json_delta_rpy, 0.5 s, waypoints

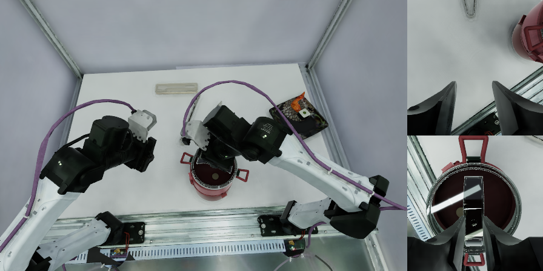R 165 -43 242, 19 49 -85, 94 -35 0, 24. L 200 159 250, 56 -40 -72, -59 -81 -1, 49. Camera -86 -7 876, 47 -2 -88, -5 -100 -1

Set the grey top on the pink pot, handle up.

{"right": {"position": {"x": 0.7, "y": 2.0, "z": -7.6}, "rotation": {"roll": -0.5, "pitch": 0.5, "yaw": 0.2}, "grip": 0.00}, "left": {"position": {"x": -0.1, "y": -0.3, "z": 0.0}, "rotation": {"roll": -0.1, "pitch": 0.1, "yaw": 0.0}}}
